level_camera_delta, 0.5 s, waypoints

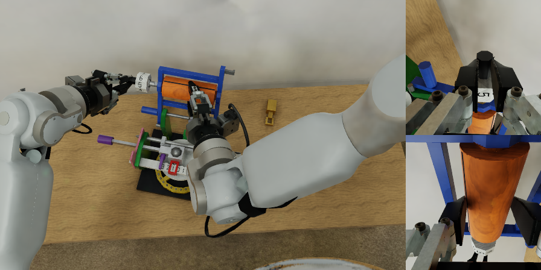R -27 768 449, -24 35 91, -8 92 -38, 48. L -168 767 480, 42 62 66, 13 -76 64, 16. Camera 1214, 0 91 41, 100 0 0

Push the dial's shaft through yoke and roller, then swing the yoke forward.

R500500500500500500455 L517500496500500500484
